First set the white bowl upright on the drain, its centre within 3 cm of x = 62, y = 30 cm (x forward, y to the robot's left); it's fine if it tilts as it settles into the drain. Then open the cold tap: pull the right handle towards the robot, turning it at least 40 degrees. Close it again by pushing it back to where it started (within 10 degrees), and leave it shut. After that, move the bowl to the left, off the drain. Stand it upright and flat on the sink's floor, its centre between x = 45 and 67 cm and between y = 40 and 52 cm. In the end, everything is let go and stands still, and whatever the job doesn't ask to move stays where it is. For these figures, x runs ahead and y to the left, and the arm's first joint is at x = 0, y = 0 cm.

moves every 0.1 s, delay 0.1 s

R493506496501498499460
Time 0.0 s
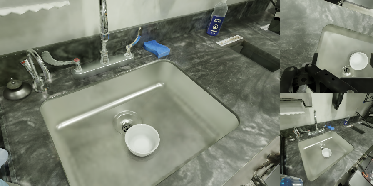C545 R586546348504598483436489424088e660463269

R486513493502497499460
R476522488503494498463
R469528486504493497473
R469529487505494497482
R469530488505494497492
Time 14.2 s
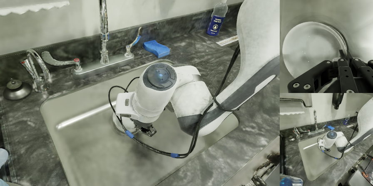C545 R517649349493596528568525432006e598504315

R497503500500499502540
R498501499500500502540
R499498498500500501531
R501485493500500501522
R503472489500500501513
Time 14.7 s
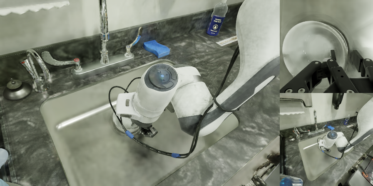C545 R516650349491596528569526432039e598503314

R507453487
R513437485
R517427499501500500500
R522422514502499499500
R524424529503498499500
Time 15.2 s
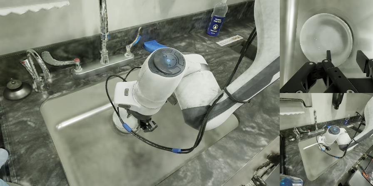C545 R513634348486595529567530433048e603496312

R524428537503497499500
R521435541502496499500
R517440543502496499500
R512446545502496499500
R507450548502496499500
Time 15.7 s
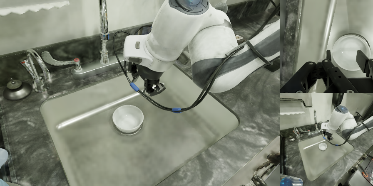C545 R515609366480592533568537436048e615485311

R502459545502496499500
R499467542501497499500
R498474538500497499500
R498484524499498498500
R495488525499497499500
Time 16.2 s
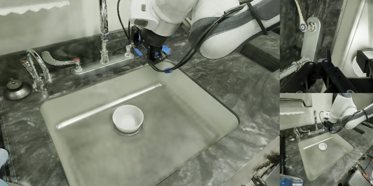C545 R514594385476590537568542441048e620483314

R493490528498497499500
R492489533498497499500
R493492529498498499500
R493493525498498499492
R493495520498498499492
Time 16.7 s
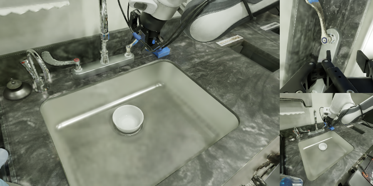C545 R512589397474589538569545443047e620486318

R494495517498498499494
R495495515497498499500
R497496512497498498500
R497497509497498498500
R498498507497499498500
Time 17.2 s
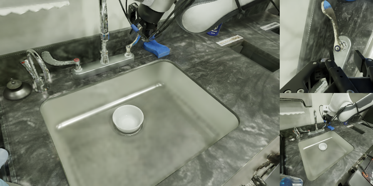C545 R510587405472588539569546444040e619489321

R498498505497499498500
R499498504497499498500
R499498503497498498500
R500499502497498498500
R501500500497499498500
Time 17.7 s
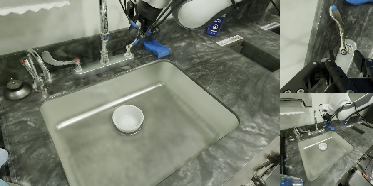C545 R508586408472588539569547445040e618491323

R501500498496499498500
R501501496496499498500
R502501496496499498500
R502501496497499498500
R502501495497499498500
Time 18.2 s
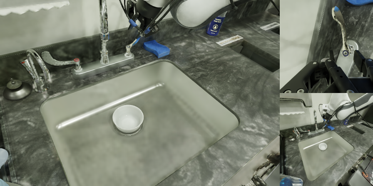C545 R508585409472588539569547445040e618491323

R502500496497499498500
R501500497
hold
hold
hold
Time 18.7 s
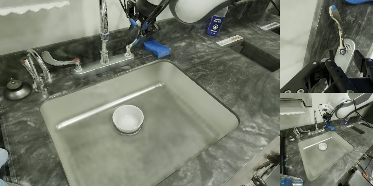C545 R509585408473589536570544444040e619491323

hold
hold
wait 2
R503506507502497499500
R506513513504495498500
R506520519504495498500
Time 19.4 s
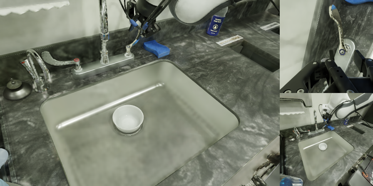C545 R509586408473590536571543445040e618492324

R504524524505496499500
R499525524504497500500
R495523522504497501500
R493516518504498502500
R493513515504498502500
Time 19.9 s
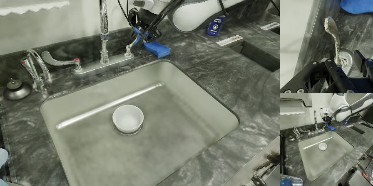C545 R512595414475590536575541448040e617497328

R493510513504499502500
R493508511504499502500
R494506509504499502500
R494506508504499502500
R494506508504498501500
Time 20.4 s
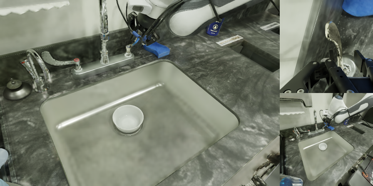C545 R511599417475590536574542447040e616501330

R494505507504498501500
R494505507504499501500
R494505507504499501500
R494504506504499501500
R495502506504499502500
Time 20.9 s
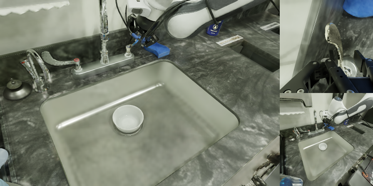C545 R510602418475590536574541448040e615503331

R495500505504499502500
R496499505504499502500
R496499504504499501500
R496499504504499501500
R497500503503499501500
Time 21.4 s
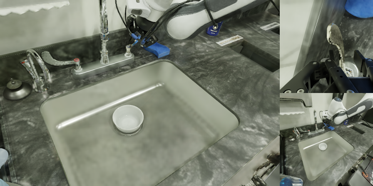C545 R510602419474589537575543449040e615503331

R498500501
hold
hold
hold
hold
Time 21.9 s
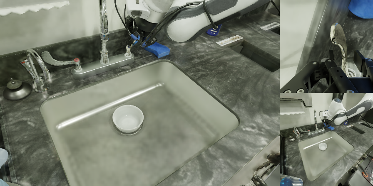C545 R509602419473588538575544451040e614504331

R502499499499502500460
R502499499499503500460
R505499497499509501463
R507499495498515501473
R509498493498520501482
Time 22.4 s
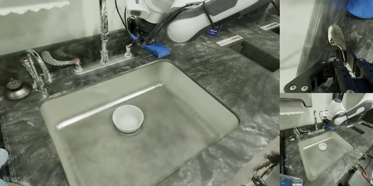C545 R509602419474588539571545446017e614504331

R511498491497523501485
R511498490497525502485
R511498489496527503485
R510498488496528504490
R509498488496528504490
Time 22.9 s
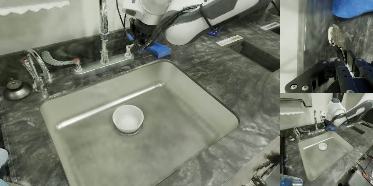C545 R512602418483588544556545430015e610502326

R508498487496528504490
R507498487496527505490
R506498487496527505490
R505498486497528505490
R504498486497528506490
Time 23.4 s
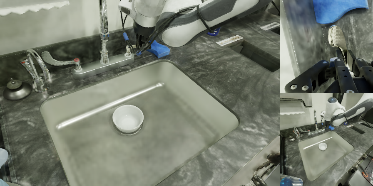C545 R514602415494588546531546416015e607500322

R503498486497528506490
R502498490497521505490
R501498493497514504490
R500498496497508503490
R500498497497506502490
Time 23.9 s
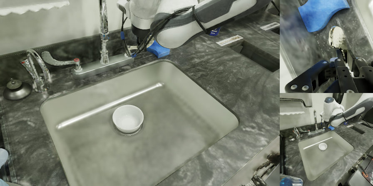C545 R515602412501588547509546412015e604500319

R500498497497505502490
R500498497497505502490
R500498498498503501490
R500498499
R500498500
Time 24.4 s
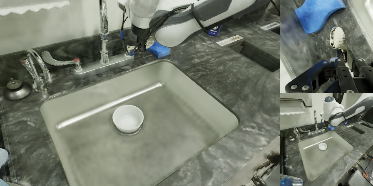C545 R515602411502589545505545411014e604500319

R499498500
R499498500
R499498500
R499498501
R499498501
R499498501
R499498501
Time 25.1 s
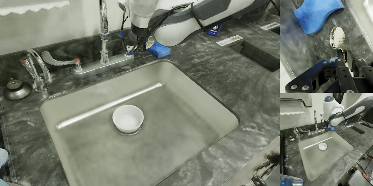C545 R515602411502590544504544410014e604500319

R499498504500492499490
R498498507500485498490
R497498510501479498490
R496498513502475498488
R495498515503473499488
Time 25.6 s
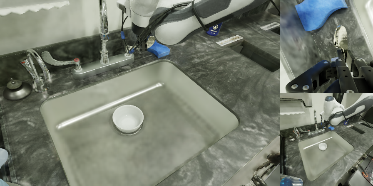C545 R515602411500591543515542410012e605500320

R494498516503471499488
R493498516504471499490
R492498516505471499490
R491498515506471500490
R490498515506470500490
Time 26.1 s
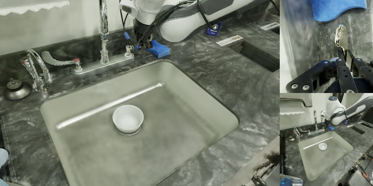C545 R514602414491591540542540418012e609500324

R489498514506470500490
R488498514506470500490
R487498513507470500490
R486497512507470500490
R485497512507470501490
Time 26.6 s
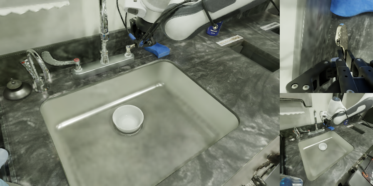C545 R512602417480591537566540436012e612502328

R485497511507470501490
R487497509507478501490
R490497507506485501490
R491498506506490501490
R492498505505492501490
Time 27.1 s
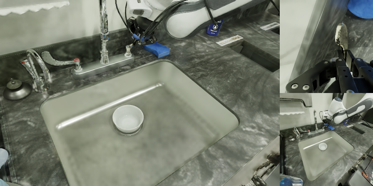C545 R510602419473590534578541453012e616504332

R493498505505493502490
R493498505505494502490
R493498504504495502490
R494497504503497503490
R495497503502498503490
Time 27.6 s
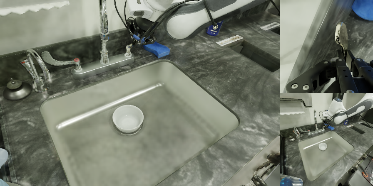C545 R509602419472589535581542459012e615504333

R495497503502499503490
R495498503502499503490
R495497503502499503490
R495497503502499503490
R495497503502499503490
R495498503502499503490
R495497503502499503490
R496497503502499503490
R496497503502500503490
R498497502501506503490
R501497501500513504490
R501496500500513504523
R502494499500511503523
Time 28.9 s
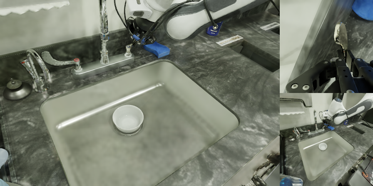C545 R509602419472589536580542457012e615504332

R505487495500508503522
R510484490500505501513
R516479483500504499500
R521476476499503499500
R526479463498504498500
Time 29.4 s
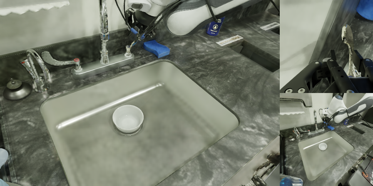C545 R507595420470587539576547454034e615501330

R530485450496505497500
R530496452495505497500
R530506446495505496500
R530513442494505496500
R529518437494506495500
